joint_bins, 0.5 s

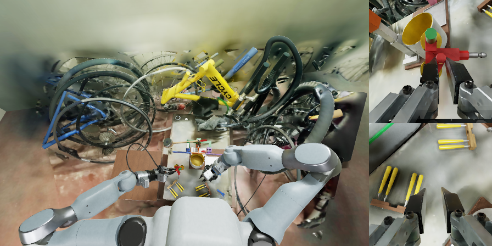R joints -121 -55 58 119 41 12 -31, 251 -48 104, -28 49 -83, 74 66 14, 19. L joints 150 -5 -76 -129 -12 -14 15, 294 111 134, 33 -80 -50, -85 -2 -52, 11. Camera 79 34 1187, 46 3 -89, 5 -100 -1

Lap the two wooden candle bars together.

130 100 137 124 89 139 118 48 126 93 154 127 206 110 51 0
